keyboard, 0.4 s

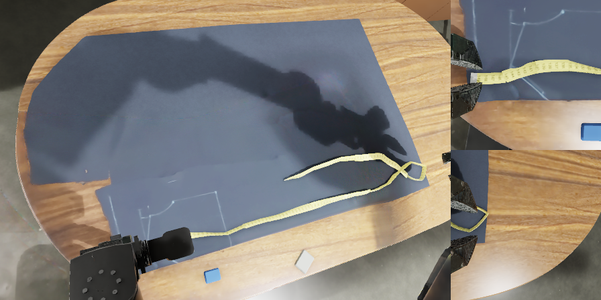R 904 746 255, 39 90 17, 30 5 -95, 33. L 48 829 9, 15 99 3, 28 -2 -96, 19. Camera 848, 29 91 30, 95 -31 0

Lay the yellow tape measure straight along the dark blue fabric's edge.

R> a22 f50 s7 k1 e8 l3
